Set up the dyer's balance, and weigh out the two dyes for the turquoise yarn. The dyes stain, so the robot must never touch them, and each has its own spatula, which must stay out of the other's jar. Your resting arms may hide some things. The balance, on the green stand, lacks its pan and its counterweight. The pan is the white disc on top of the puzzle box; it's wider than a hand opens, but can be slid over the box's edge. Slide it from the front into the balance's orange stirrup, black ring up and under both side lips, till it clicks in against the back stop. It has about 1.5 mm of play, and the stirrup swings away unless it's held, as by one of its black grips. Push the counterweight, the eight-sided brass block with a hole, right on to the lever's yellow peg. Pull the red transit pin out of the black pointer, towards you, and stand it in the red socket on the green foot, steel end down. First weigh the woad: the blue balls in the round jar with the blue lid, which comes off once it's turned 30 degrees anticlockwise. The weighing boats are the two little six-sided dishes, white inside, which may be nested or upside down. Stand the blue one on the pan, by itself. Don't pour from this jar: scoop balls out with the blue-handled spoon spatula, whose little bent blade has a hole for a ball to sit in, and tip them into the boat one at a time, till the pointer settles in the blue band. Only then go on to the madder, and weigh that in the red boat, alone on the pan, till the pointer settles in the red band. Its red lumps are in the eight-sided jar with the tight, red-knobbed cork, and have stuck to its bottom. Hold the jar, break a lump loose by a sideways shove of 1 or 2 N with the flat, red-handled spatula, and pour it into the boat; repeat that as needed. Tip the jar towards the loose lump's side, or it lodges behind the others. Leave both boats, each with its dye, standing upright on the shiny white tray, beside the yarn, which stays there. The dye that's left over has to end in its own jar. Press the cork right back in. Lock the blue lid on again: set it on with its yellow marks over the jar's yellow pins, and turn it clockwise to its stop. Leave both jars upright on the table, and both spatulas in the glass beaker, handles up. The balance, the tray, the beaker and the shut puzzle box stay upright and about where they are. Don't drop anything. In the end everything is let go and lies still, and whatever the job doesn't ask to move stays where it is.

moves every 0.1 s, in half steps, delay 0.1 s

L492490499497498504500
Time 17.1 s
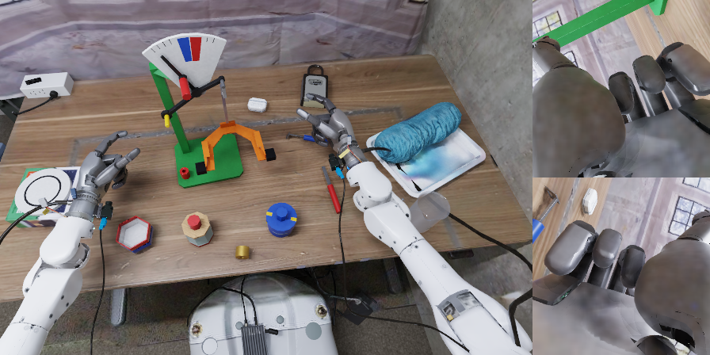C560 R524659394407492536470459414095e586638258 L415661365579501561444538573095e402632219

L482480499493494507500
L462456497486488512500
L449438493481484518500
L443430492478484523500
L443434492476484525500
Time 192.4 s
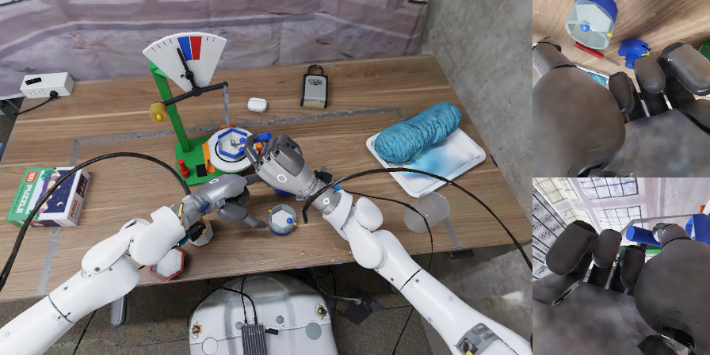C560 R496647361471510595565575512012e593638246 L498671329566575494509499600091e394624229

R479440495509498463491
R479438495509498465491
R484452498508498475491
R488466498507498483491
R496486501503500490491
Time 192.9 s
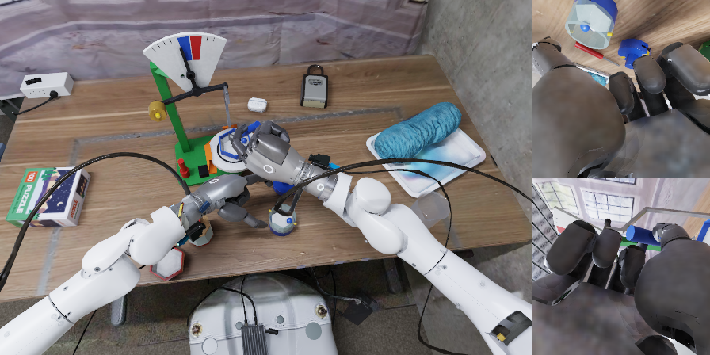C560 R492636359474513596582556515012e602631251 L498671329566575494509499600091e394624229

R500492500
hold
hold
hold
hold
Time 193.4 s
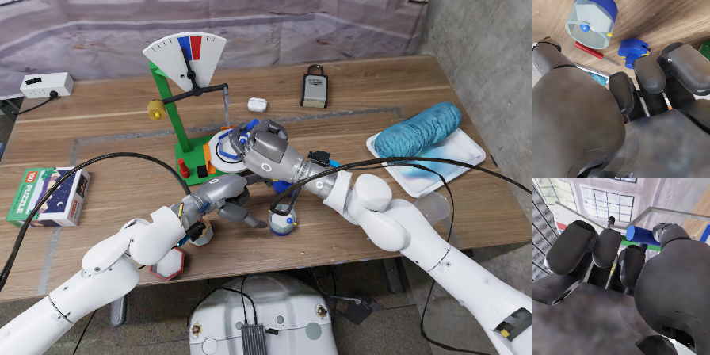C560 R491635359474512596583553516012e603630252 L498671329566575494509499600091e394624229

hold
hold
hold
hold
hold
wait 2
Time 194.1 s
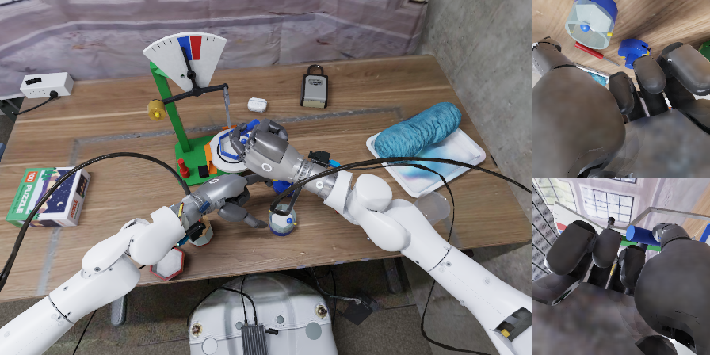C560 R491635359474512596583553516012e603630252 L498671329566575494509499600091e394624229

hold
hold
hold
hold
hold
hold
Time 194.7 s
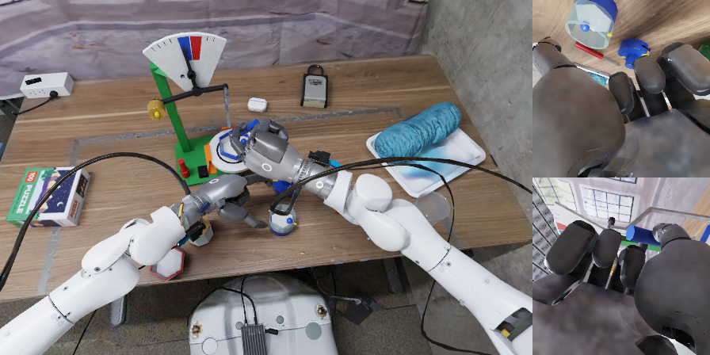C560 R491635359474512596583553516012e603630252 L498671329566575494509499600091e394624229

hold
hold
hold
hold
hold
hold
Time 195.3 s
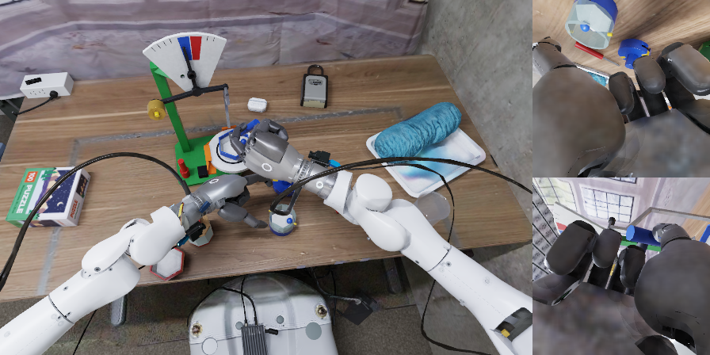C560 R491635359474512596583553516012e603630252 L498671329566575494509499600091e394624229

hold
hold
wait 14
R515502496498502500491
R529502492496504499491
R551506485494508499491
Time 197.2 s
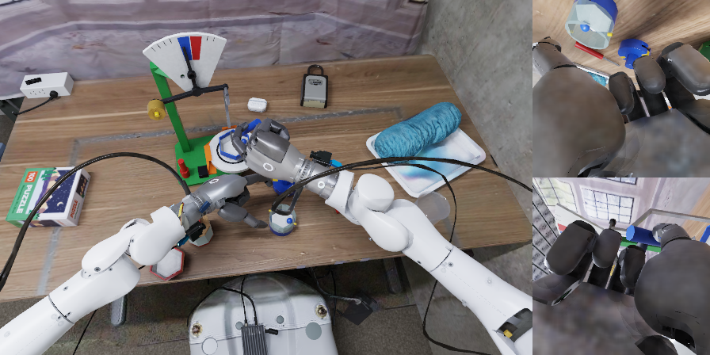C560 R493635359475513596584553515012e605629251 L498671329566575494509499600091e394624229

R565510481492510497491
R570512480492510497491
R572510478492512497491
R572510476492512497491
R572512476491510495491
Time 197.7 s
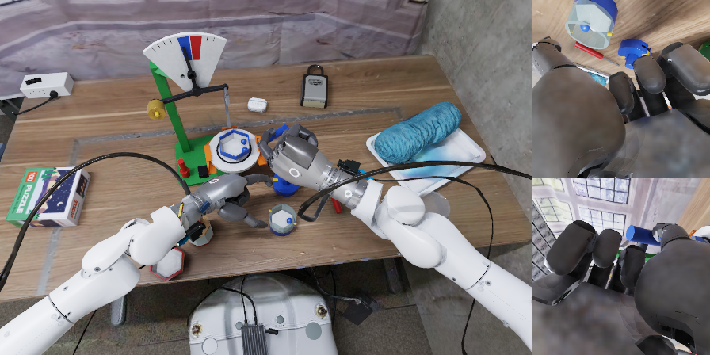C560 R509636355484518597585552505012e614621243 L498671329566575494509499600091e394624229

R549510485492506497491
R551508485495506495491
R561508481493508495491
R574510478493510495491
R549510483495508495491
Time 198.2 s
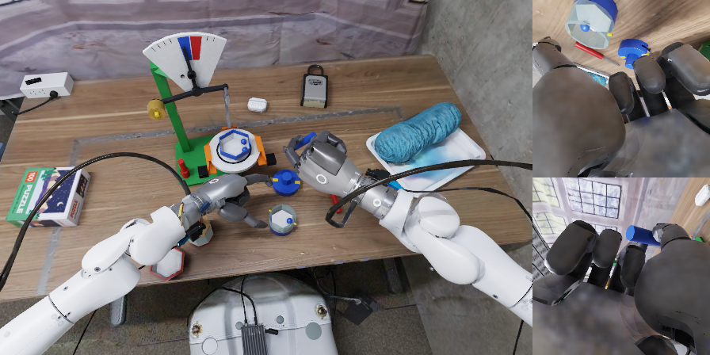C560 R524637352491524597587549496012e622610235 L498671329566575494509499600091e394624229

R551512483493506495491e518458470
R562508479493506493491
R576510479491508491491
R551508483493506495491
R553508485493506495491
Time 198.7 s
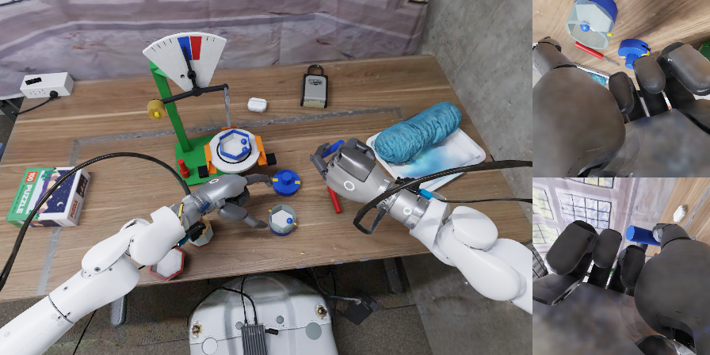C560 R538638348498529596589543488012e626601226 L498671329566575494509499600091e394624229

R561508481493506493491
R576510479491510491491
R553506485495506493491
R551504485495506493491
R563508481493506493491
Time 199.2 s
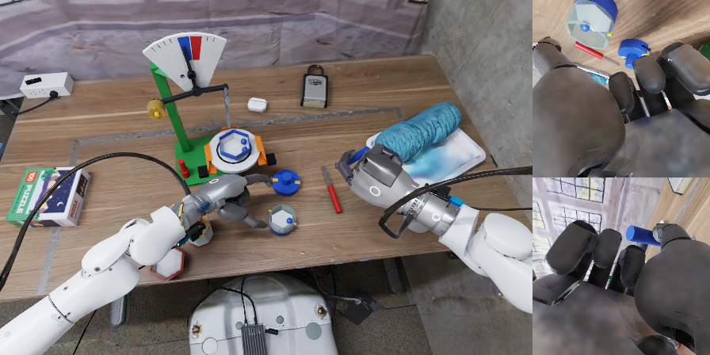C560 R551640344505534594591537482012e627596215 L498671329566575494509499600091e394624229

R576510479491508491491
R578508479489508490491
R578506479490506488491
R571504482492506489491
R573506482492506489491
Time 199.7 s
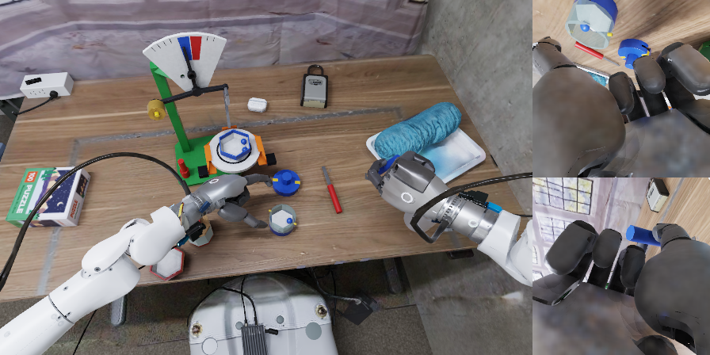C560 R568641339513540591593528475012e626591206 L498671329566575494509499600091e394624229

R576508481492506489491
R569508482491506491491
R569508482492506489491
R574508480492506489491
R565508483492506489491
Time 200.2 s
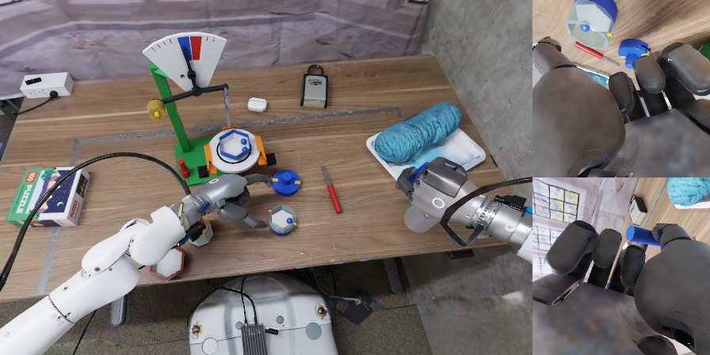C560 R583642335520544588594518470012e625586200 L498671329566575494509499600091e394624229

R567508483492506489491
R571508482492504489491
R567508483492504489491
R550506487493504491491
R538506489495504493491
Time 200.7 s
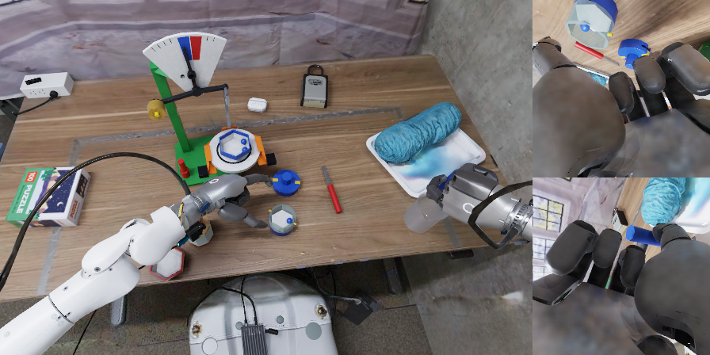C560 R598644332527547584594507466012e625582197 L498671329566575494509499600091e394624229

R525506492
R513504494
R503512494502500500491
R501522492504500499491
R500548488511500495491
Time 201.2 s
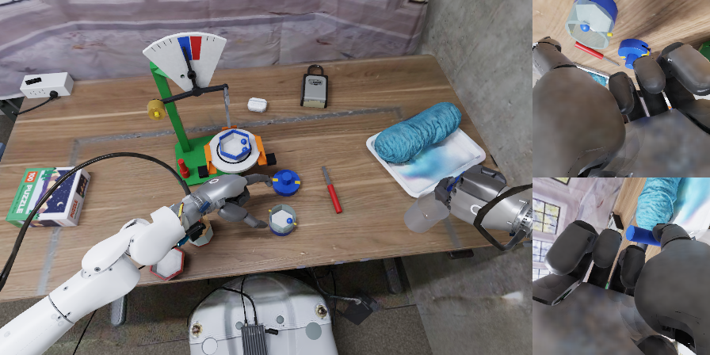C560 R601645331529547584594504465012e625582196 L498671329566575494509499600091e394624229

R498564486519500493491
R497576481517502494491
R495572481512502498491
R496548487506502499491
R499540492504502501491
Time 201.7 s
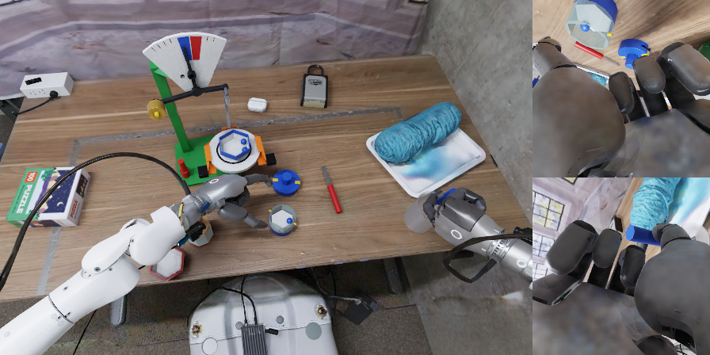C560 R601657328531533589594504466012e621589192 L498671329566575494509499600091e394624229

R501534496
R503536494
R501526496500500500491
R500520498e494518499
R500518498
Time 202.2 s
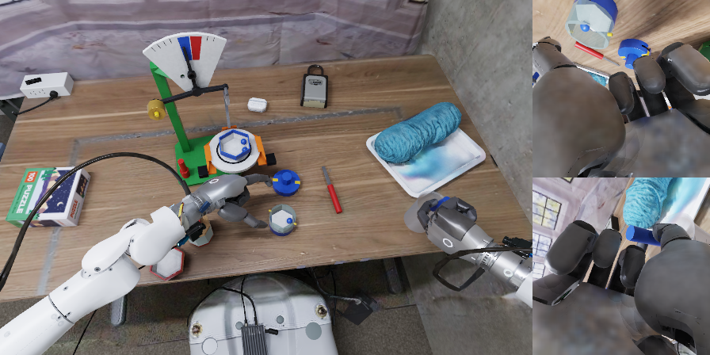C560 R601664328531531590594504466012e620593192 L498671329566575494509499600092e394624229

R502520498
R502520498
R500520498
R500514498
R500510498500500500514
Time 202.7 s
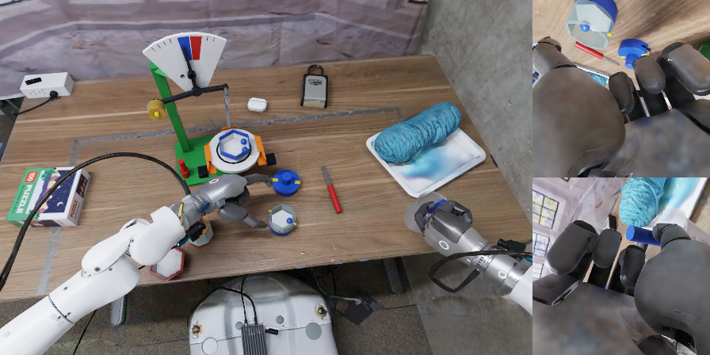C560 R601668328531531590594504466012e619596193 L498671329566575494509499600092e394624229

R500506498500500500507
R500506498500500500525
R500504498500500500521
R501504496498500500512
R501504496
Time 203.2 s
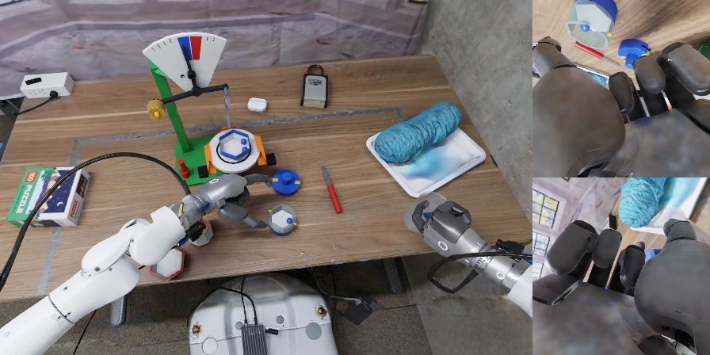C560 R601668328531530590594504466035e619596193 L498671329566575494509499600092e394624229

R500504498
R500504498
R500504498
R501504496
R503504496
R500504498
R500504498
R501504496
R501504496
R500502498
R500502498
R500502498
R500502498
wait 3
R500492498
R500484498
R502462498
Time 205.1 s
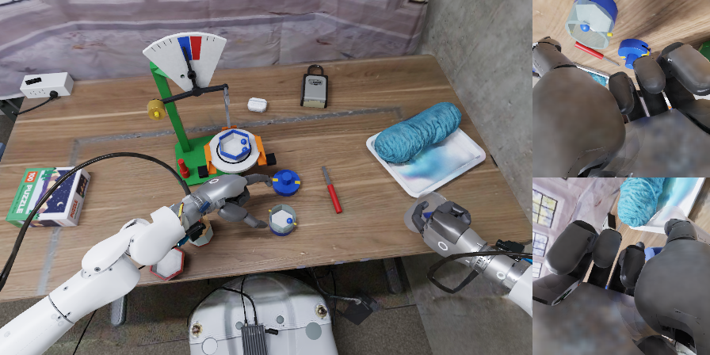C560 R601668327531531590594504466036e619595193 L498671329566575494509499600092e394624229

R503446496
R500432500502502502500
R498428502
R485444506496510512500
R474460512493518521500
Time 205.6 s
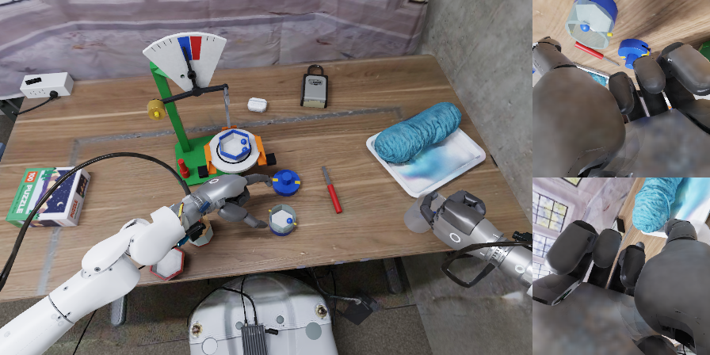C560 R600655327532533589593507464036e620590190 L498671329566575494509499600092e394624229

R459474516490522529500
R455476518491522531500
R453476519491522531500
R453478519491522531500
R453478519491522531500
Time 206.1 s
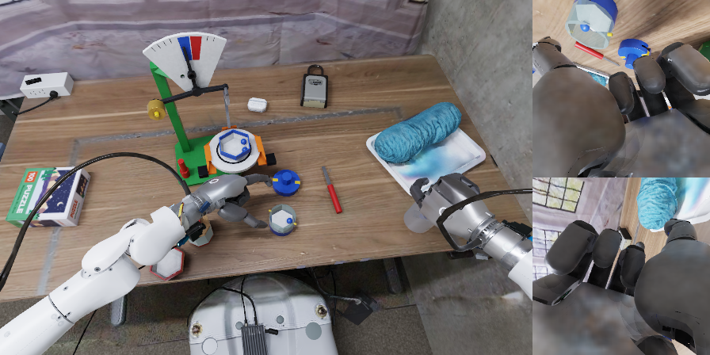C560 R592649331539549578580524445036e619592191 L498671329566575494509499600092e394624229

R450476521491522531500
R449480521490520531500
R447482521490518531500
R446486523488516531500
R446488523487514533500
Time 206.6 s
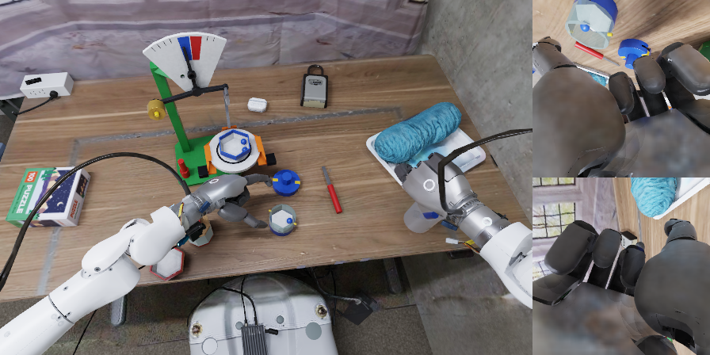C560 R581646335538567564559536427036e620599197 L498671329566575494509499600092e394624229

R444492524485512532500
R446498525483510532500
R444502526481508532500
R447508529479506531500
R445510529479504531506
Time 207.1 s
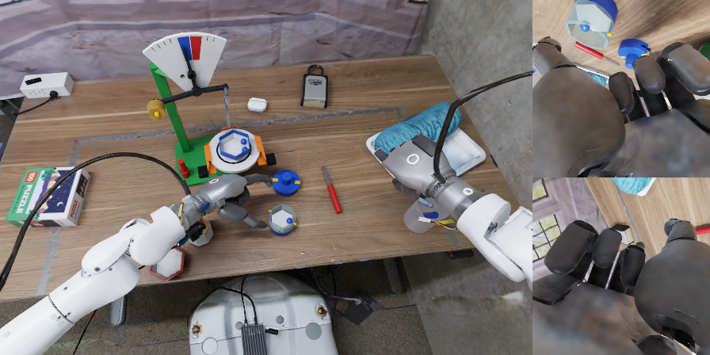C560 R568646340522585548540537416036e622605209 L498671329566575494509499600092e394624229

R447512529479504531506
R445514529477504533505
R445514529477504533500
R445518529477504531500e493524564
R445524529477502531500e489526563
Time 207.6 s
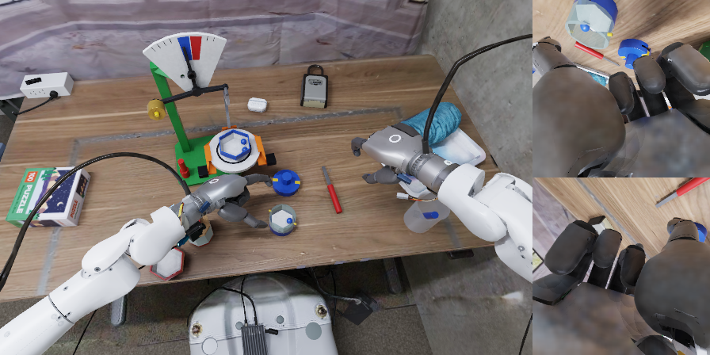C560 R554650346497596529528529408042e623608225 L498671329566575494509499600092e394624229

R441532530475498531500
R443536532478496529500
R462524523488496516500
R463528521488494516500
R452536523483492520500
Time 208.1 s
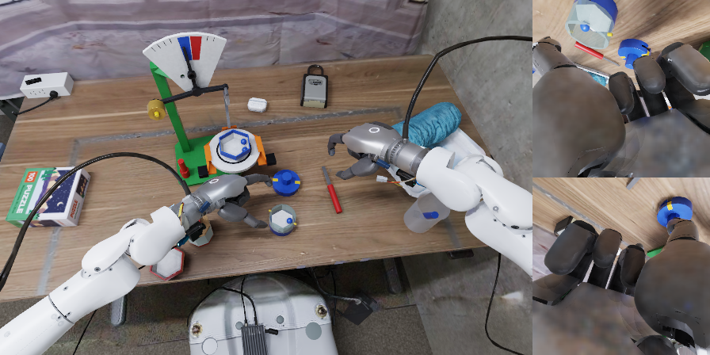C560 R542658351475596512525518405042e620613239 L498671329566575494509499600092e394624229

R460536523483494518500
R458536522485492518500
R452542523485490520500
R454544524485490518500
R458536522488492516500
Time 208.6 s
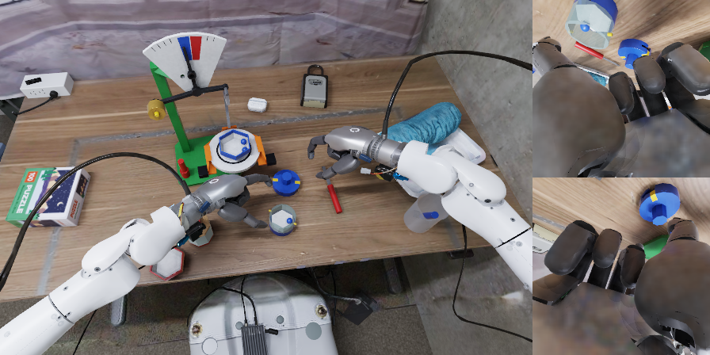C560 R531668355460591496530509405042e614619250 L498671329566575494509499600092e394624229

R465530519488494512500
R471526516490494511500
R476518515493494509500
R482514512495496507500
R484510510495498505500
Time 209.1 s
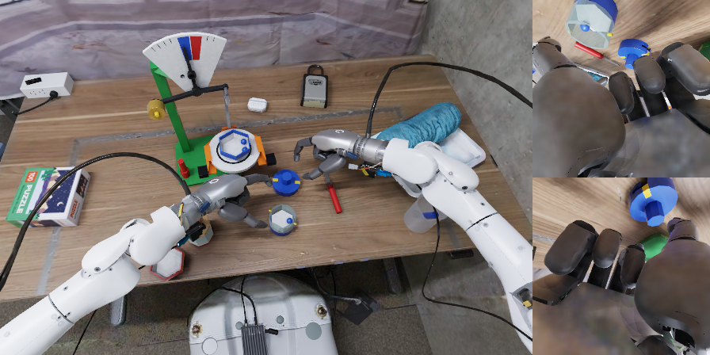C560 R524675359452586485535503406042e606623260 L498671329566575494509499600092e394624229

R487510508495498505500
R487510508497498506500
R489510506497498506500
R489510506495498503500
R491506507
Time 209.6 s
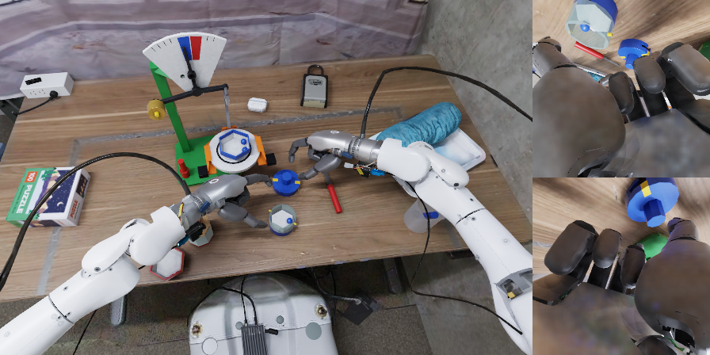C560 R521677360448584481536502407043e603625263 L498671329566575494509499600092e394624229

R493502505
R495500503
hold
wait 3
R494506499500498502500
R490514499
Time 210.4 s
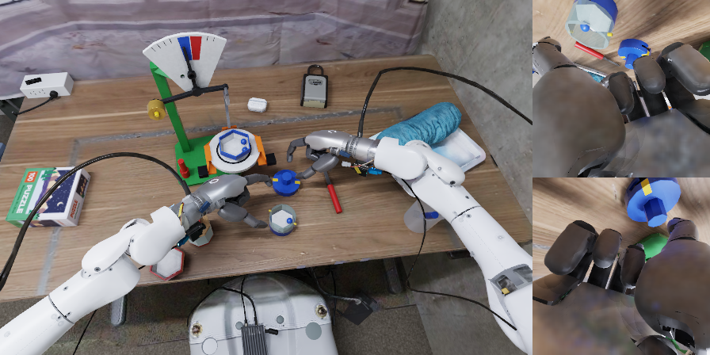C560 R520678361448583480537501407043e601626265 L498671329566575494509499600092e394624229

R484526496500496502500
R482528495
R482526495
R490512499
R492510499
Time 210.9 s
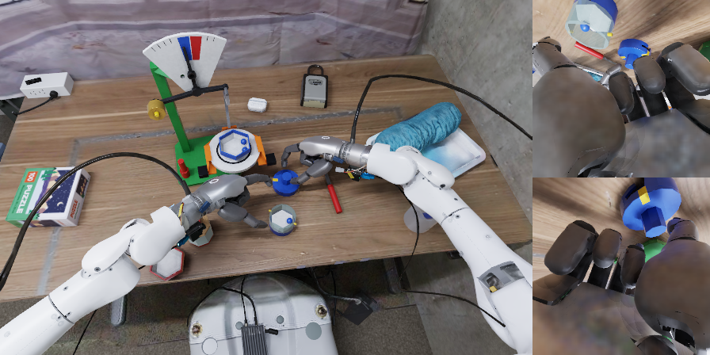C560 R517683360448583479539501408043e598627267 L498671329566575494509499600092e394624229

R494512499
R492514497
R492514497
R494510497
R494510497
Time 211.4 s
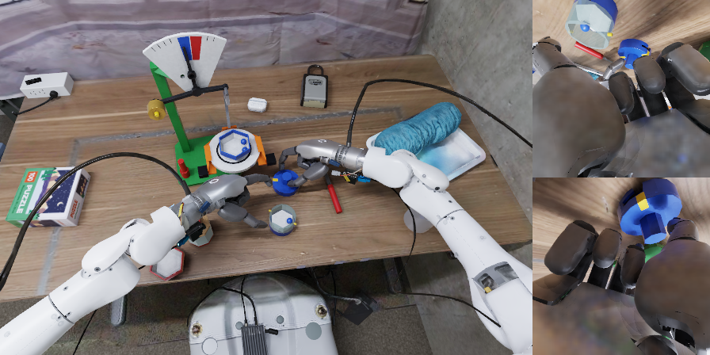C560 R515686359447583479539501408043e597628267 L498671329566575494509499600092e394624229

R494510499
R496508497498498500460
R498502500500498500460
R500500502500500500481
R500500500500500500481
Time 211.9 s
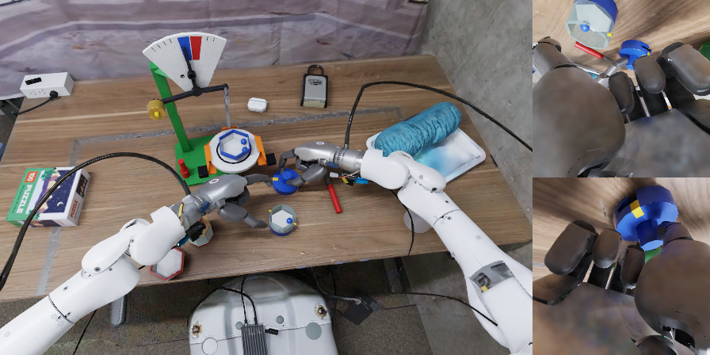C560 R514688359448583478539501408022e596628267 L498671329566575494509499600092e394624229

R500500500500500500481
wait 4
R500486500
R500472500
R518450499500504502490
R539438495498506502490
R560448492498508500490
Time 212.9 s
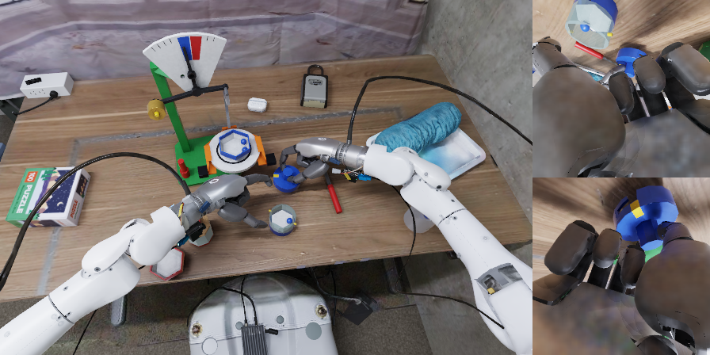C560 R516682358447582478538500408022e599627265 L498671329566575494509499600092e394624229

R568460492498508500490
R572470488496508501490
R552478491498506502490
R548470477496514501490
R551460455490520503490
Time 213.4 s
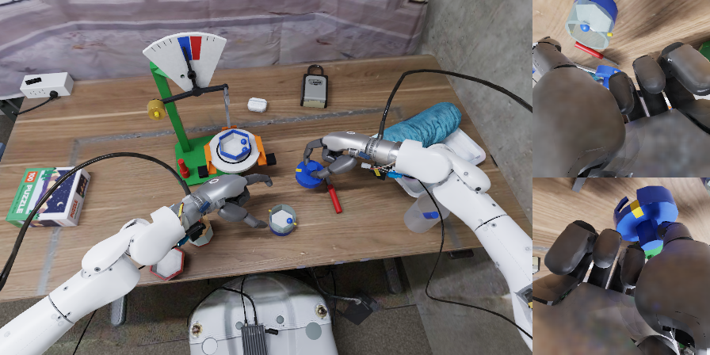C560 R530673356445581480532498405022e608622257 L498671329566575494509499600092e394624229

R529464436488524502490
R500476427488526502490
R485486433490518503490e531474426
R468498445493512503490e515486452
R450504456496510501490
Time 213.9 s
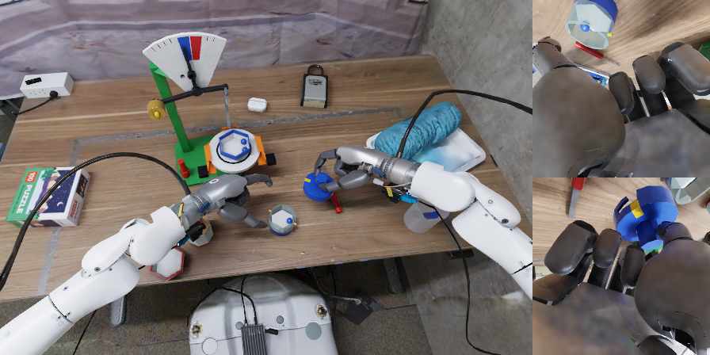C560 R533666343439578484513490401022e618617239 L498671329566575494509499600092e394624229

R442508455494508501490
R445508462496506501490
R452508471496506501490
R457506476495504503490
R464504481
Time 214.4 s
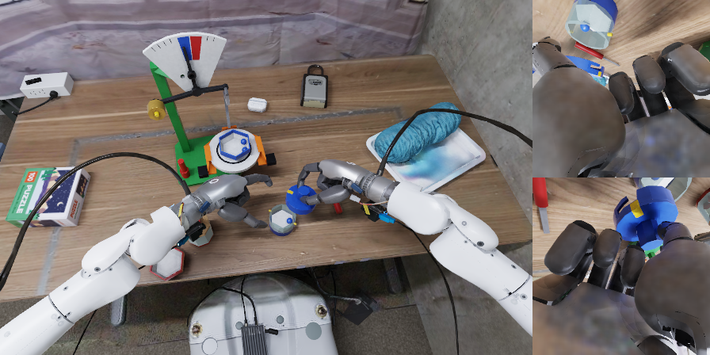C560 R521668335438577485506486401022e617619234 L498671329566575494509499600092e394624229

R472502486500502502490
R477500489
R481500489500502500490
R485502492
R485500492500502500490
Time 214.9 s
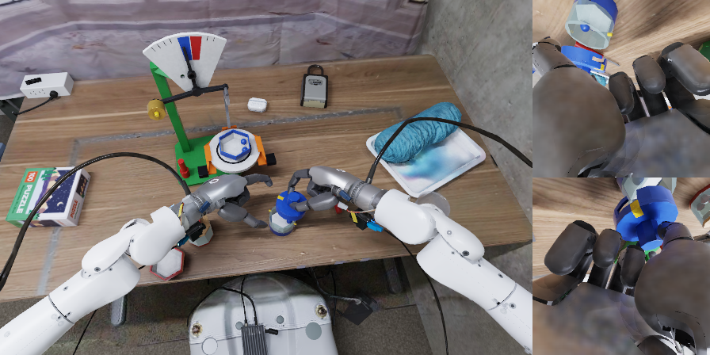C560 R516669332437576486504486401022e615621233 L498671329566575494509499600092e394624229

R485500494
R483498493500502502490
R488498496
R494498497
hold
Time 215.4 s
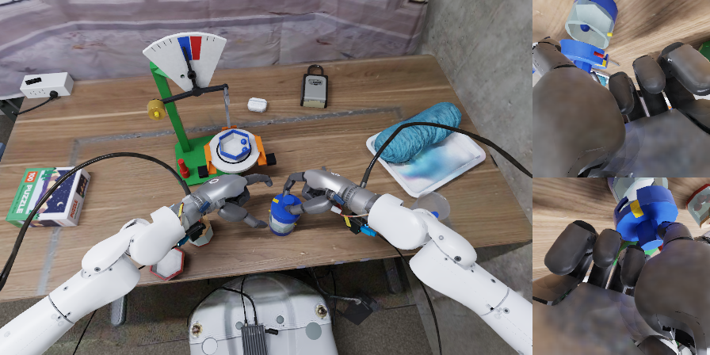C560 R513670331436576486503485401022e614622232 L498671329566575494509499600092e394624229

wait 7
R500502500
R500506500
R498512500498502500490
R498516500496504499490
R498516502
R498514502500504500490
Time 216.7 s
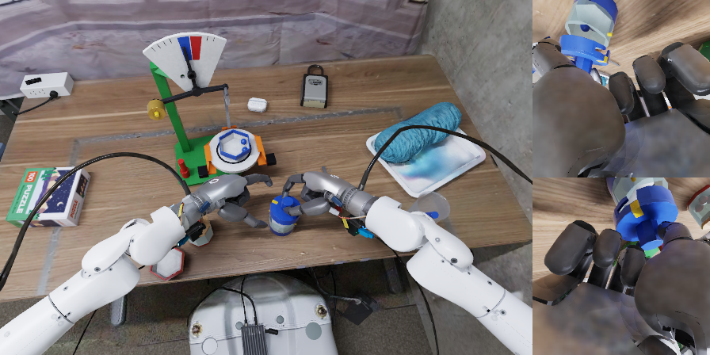C560 R513672331436576487502484401022e613623232 L498671329566575494509499600092e394624229

R496514497
R497510495
R495508491
R495504489500502498490
R492504487
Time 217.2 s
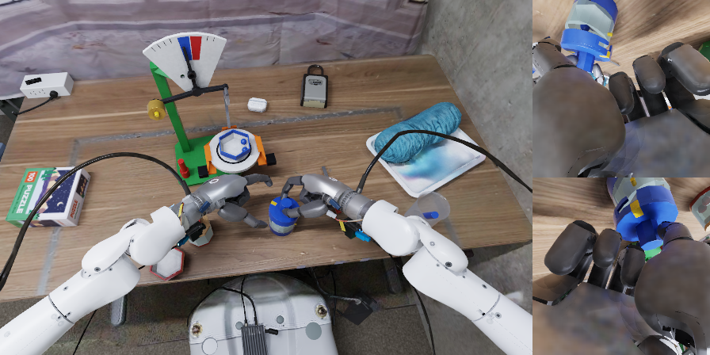C560 R512673330436576488500485401022e612624231 L498671329566575494509499600092e394624229

R490502484502500498490
R495504489505498497490
R497504492507498495490
R497504493507500495490
R497504493507500495490
